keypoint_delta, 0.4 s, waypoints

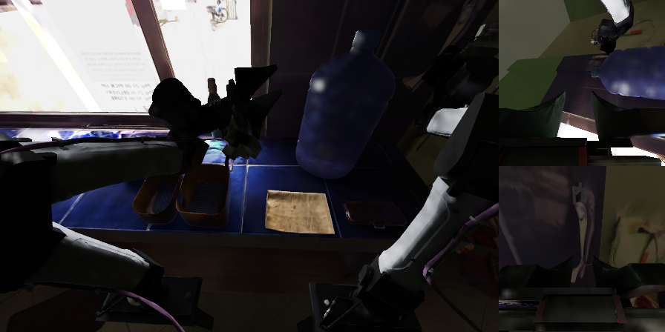R 556 183 587, 39 -44 81, 90 0 -43, 40. L 47 156 379, 95 -30 3, 28 92 26, 55. Camera 555, -2 72 70, 100 2 0

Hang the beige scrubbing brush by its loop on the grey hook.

R501485491494496499502495495 L500500500501504501499496499
